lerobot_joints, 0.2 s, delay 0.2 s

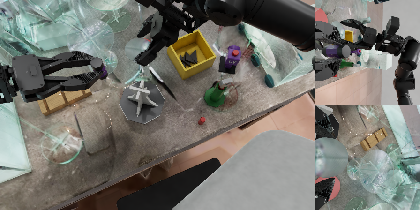R joints -69 -35 60 -94 -55 66 23, 544 -30 191, 24 56 -80, 87 -48 -8, 83. L joints -40 52 -28 -104 43 28 -69, 458 89 326, -2 -94 -33, -100 2 0, 27. Camera 171 56 836, 28 -12 -95, -38 -92 0
{"right_j1.pos": -69.0, "right_j2.pos": -34.6, "right_j3.pos": 59.6, "right_j4.pos": -93.8, "right_j5.pos": -55.5, "right_j6.pos": 66.4, "right_j7.pos": 23.4, "right_grip.pos": 89, "left_j1.pos": -40.3, "left_j2.pos": 52.2, "left_j3.pos": -28.2, "left_j4.pos": -103.7, "left_j5.pos": 42.6, "left_j6.pos": 28.3, "left_j7.pos": -68.6, "left_grip.pos": 29}

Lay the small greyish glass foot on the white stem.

{"right_j1.pos": -73.4, "right_j2.pos": -38.4, "right_j3.pos": 66.1, "right_j4.pos": -97.8, "right_j5.pos": -49.1, "right_j6.pos": 57.7, "right_j7.pos": 39.5, "right_grip.pos": 77, "left_j1.pos": -38.5, "left_j2.pos": 53.8, "left_j3.pos": -26.3, "left_j4.pos": -105.2, "left_j5.pos": 43.9, "left_j6.pos": 29.0, "left_j7.pos": -66.5, "left_grip.pos": 0}
